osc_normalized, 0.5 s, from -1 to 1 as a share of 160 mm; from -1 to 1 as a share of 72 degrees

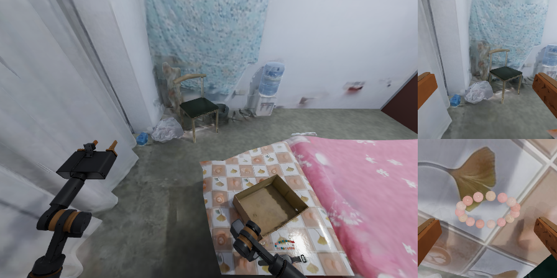R 366 -154 36, -1 0 -100, -85 -53 0, 72. L 629 420 462, 100 -1 1, -1 -100 0, 72. Base. Camera 228 -1 875, 72 0 -69, 0 -100 0

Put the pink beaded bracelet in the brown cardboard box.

[-0.004, -0.006, -0.055, -0.005, -0.002, 0.019, -0.99, 0.000, 0.000, 0.000, 0.000, 0.000, 0.000, -1.00, 0.000, 0.000, 0.000]
